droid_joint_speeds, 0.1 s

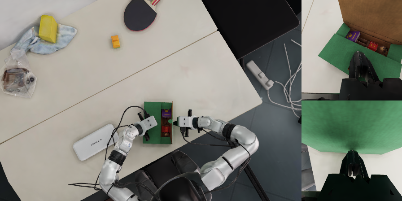R joints -25 -87 53 -17 57 -4 20, 235 -143 34, 40 67 -63, 85 -52 -1, 0. L joints -81 36 -75 12 -51 25 -34, 287 -64 61, -3 -74 -67, -100 4 0, 0. Camera 223 -8 1354, 12 -7 -99, -50 -87 0

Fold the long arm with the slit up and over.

[0.00, 0.00, 0.00, 0.00, 0.00, 0.00, 0.00, 1.00, 0.04, 0.38, 0.05, 0.17, 0.12, -0.45, -0.61, 1.00]
